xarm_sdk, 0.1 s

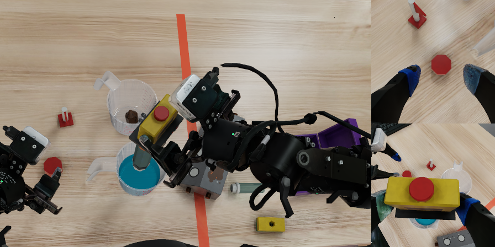R 254 108 259, 51 62 -60, 77 -63 0, 66. L 256 283 73, 57 -42 -71, -61 -79 -1, 50. Camera 1 202 865, 37 -20 -91, -8 -98 18
right.set_servo_cartesian([253.7, 107.6, 259.4, 180.0, -53.5, 50.8])
right.set_gripper_position(611)
left.set_servo_cartesian([255.9, 282.9, 72.7, -178.8, -45.0, -38.3])
left.set_gripper_position(463)

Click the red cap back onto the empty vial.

right.set_servo_cartesian([254.5, 109.2, 259.3, 180.0, -53.8, 50.6])
right.set_gripper_position(234)
left.set_servo_cartesian([251.3, 286.8, 63.1, -179.4, -43.2, -37.3])
left.set_gripper_position(466)
